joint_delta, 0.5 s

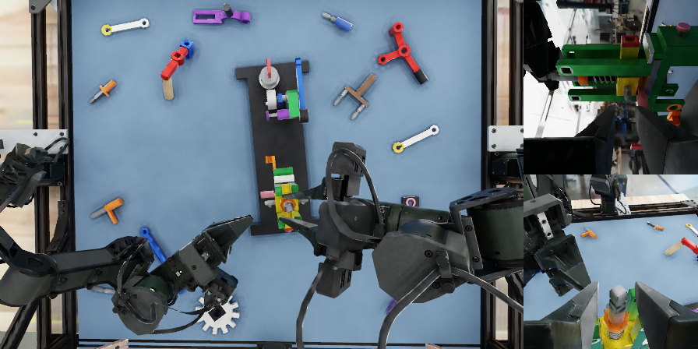R joints 13 85 62 -9 17 12, -52 -23 236, 10 86 -49, 99 -12 0, 27. L joints -34 118 44 74 -71 91, -85 48 150, 59 -81 1, 0 0 -100, 16. Camera 4 2 697, -2 3 -100, 0 -100 -3

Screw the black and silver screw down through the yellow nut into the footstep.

R397485485517226338501 L500500500500500500499
